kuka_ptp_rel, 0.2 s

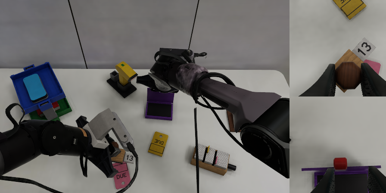R joints 38 127 -104 -30 52 59, 468 -53 107, 49 -8 -87, -13 -99 2, 32. L joints -32 81 -40 -25 27 45, 247 96 135, 27 -43 -86, -85 -53 -1, 24. Camera -2 20 688, 59 -1 -80, -2 -100 0

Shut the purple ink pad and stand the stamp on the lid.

R: PTP_REL {A1 -0.24, A2 1.47, A3 -1.79, A4 0.31, A5 0.91, A6 -0.35}
R: GRIP(31.8)
L: GRIP(0.0)
